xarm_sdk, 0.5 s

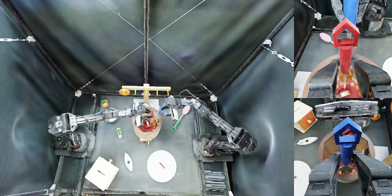R 150 -94 333, -12 84 -53, 99 13 -1, 17. L 155 -49 271, 12 -90 -41, -99 -12 -1, 16. Camera -204 -17 1252, 44 0 -90, 3 -100 1
right.set_servo_cartesian([149.9, -94.0, 333.5, -178.5, -58.1, 96.4])
right.set_gripper_position(241)
left.set_servo_cartesian([154.6, -48.9, 270.9, -178.7, -65.7, -84.0])
left.set_gripper_position(228)

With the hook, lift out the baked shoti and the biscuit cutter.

right.set_servo_cartesian([151.5, -93.6, 322.1, -178.5, -57.9, 96.1])
right.set_gripper_position(0)
left.set_servo_cartesian([150.6, -50.8, 271.6, -178.9, -66.1, -84.4])
left.set_gripper_position(0)
